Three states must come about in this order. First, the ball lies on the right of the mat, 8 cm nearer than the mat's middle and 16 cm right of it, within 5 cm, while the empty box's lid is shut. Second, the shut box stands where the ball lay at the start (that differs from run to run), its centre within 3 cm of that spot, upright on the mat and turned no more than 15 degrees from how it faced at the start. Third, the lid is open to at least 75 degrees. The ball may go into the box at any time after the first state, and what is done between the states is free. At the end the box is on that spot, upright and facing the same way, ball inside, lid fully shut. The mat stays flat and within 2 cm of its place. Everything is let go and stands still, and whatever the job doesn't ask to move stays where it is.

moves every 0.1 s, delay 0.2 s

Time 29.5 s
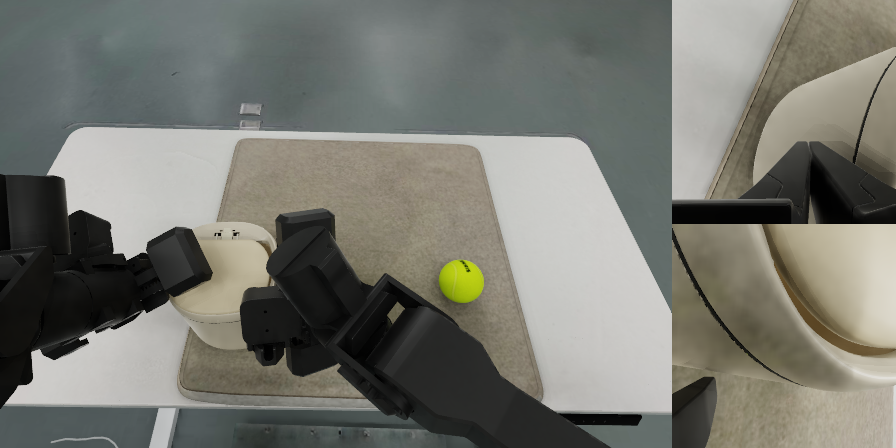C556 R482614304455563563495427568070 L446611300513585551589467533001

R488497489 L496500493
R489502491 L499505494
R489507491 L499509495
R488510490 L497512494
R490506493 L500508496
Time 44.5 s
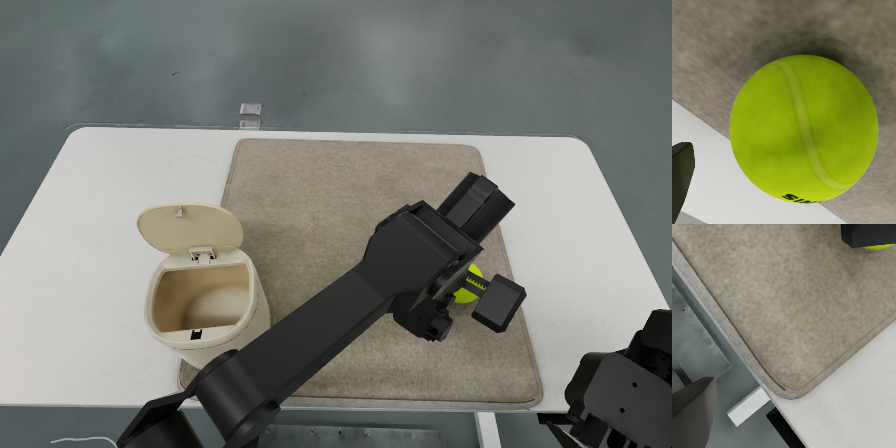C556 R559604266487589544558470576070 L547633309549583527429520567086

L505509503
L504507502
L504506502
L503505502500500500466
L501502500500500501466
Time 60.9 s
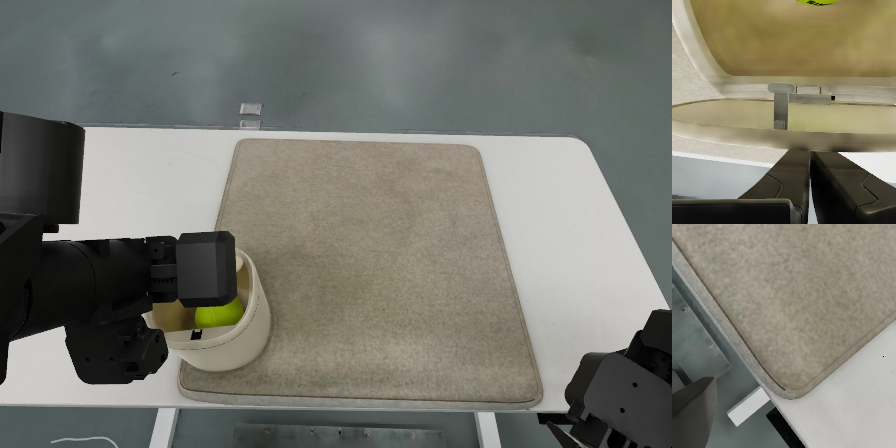C556 R559604266487589544558470576070 L457598295514583554401514504001

L500509492
L501512493
L501513492
L501514492
L501513492
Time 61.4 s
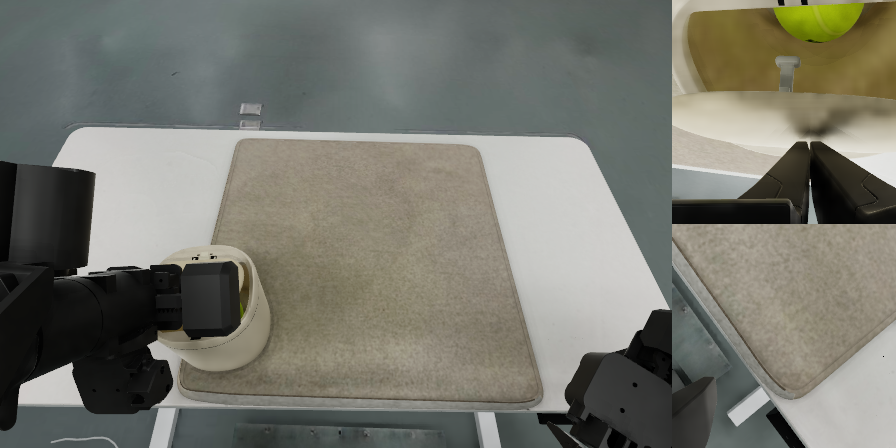C556 R559604266487589544558470576070 L458603291514583554401514504001

L501513492
L501512493
L500513495
L500514497
L500514498
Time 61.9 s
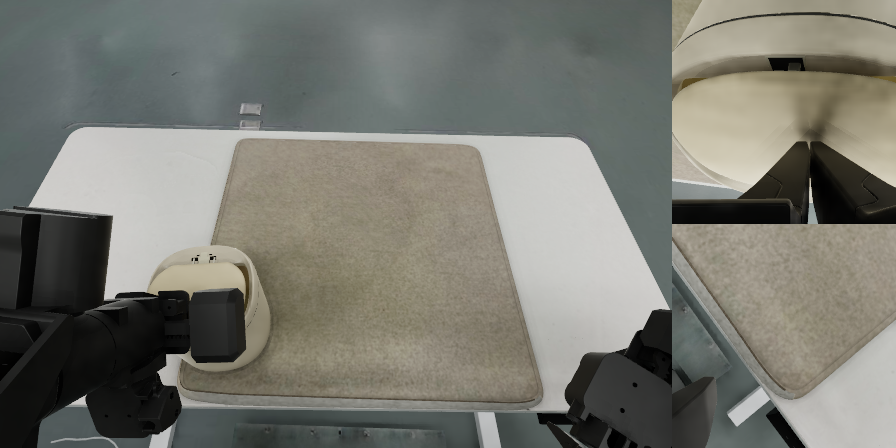C556 R559604266487589544558470576070 L458608288514583554401514504001

L500513499
L500510499
L500505499
L500499499497500500499
L500493498497499501499
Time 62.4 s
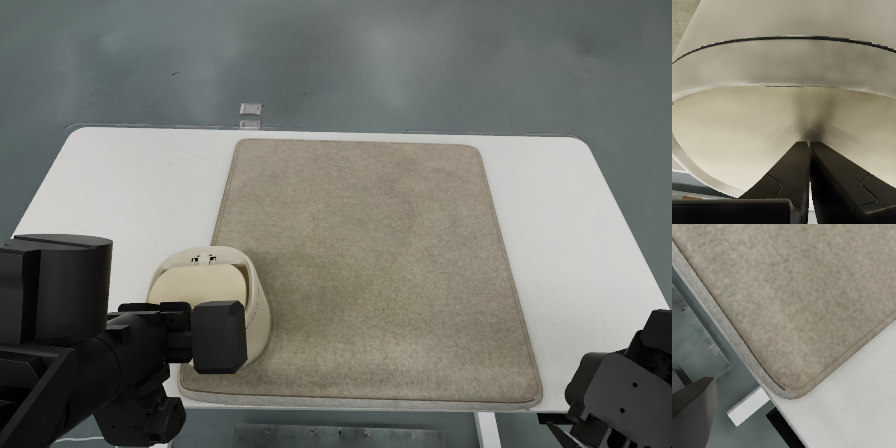C556 R559604266487589544558470576070 L458609288514580558401514504001

L500489498
L500488498
L499486498
L500484499
L500487499
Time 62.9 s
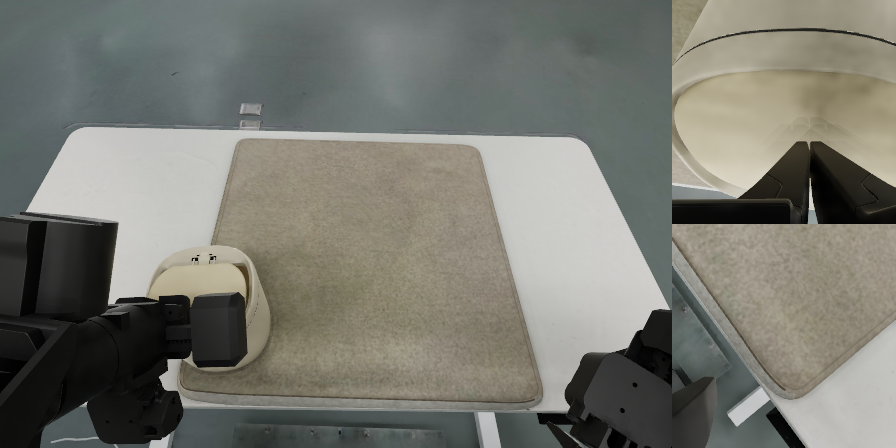C556 R559604266487589544558470576070 L458605287513584553401513503001

L500488497500501499540
L499488495501501499540
L498487494502500500540
L498487494501500500540
L499486493501500500538
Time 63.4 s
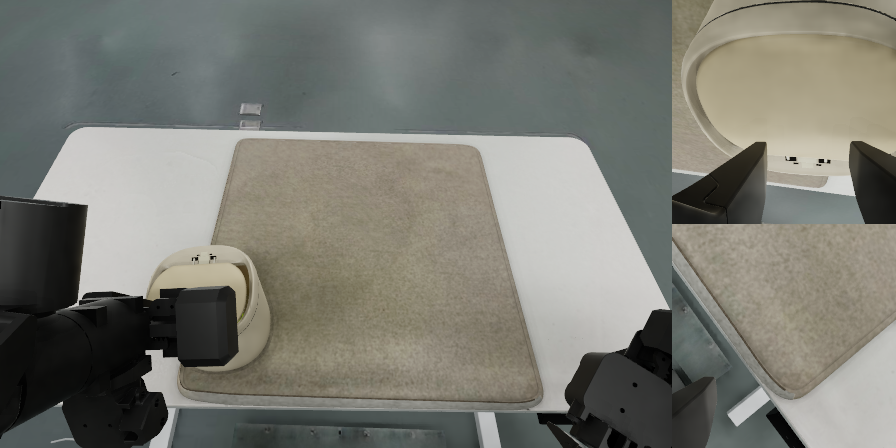C556 R559604266487589544558470576070 L458600286514583554401514504048

L498486494501500500526
L499487494502500500505
L499488495
L500493496
L500498499
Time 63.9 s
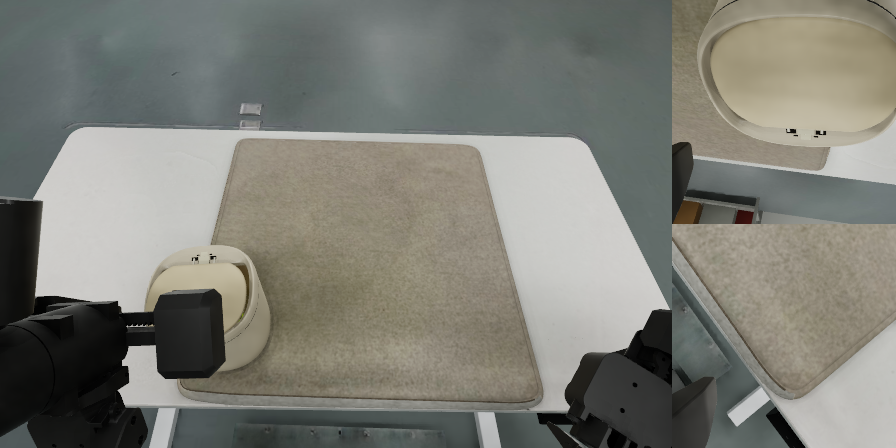C556 R559604266487589544558470576070 L457593283514581557401514504086

hold
hold
hold
hold
hold
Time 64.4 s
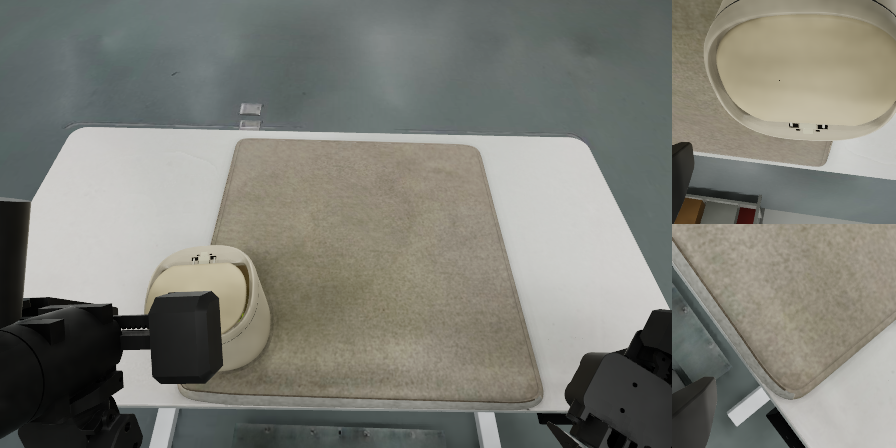C556 R559604266487589544558470576070 L457592282514581556401514504086

hold
hold
hold
hold
hold
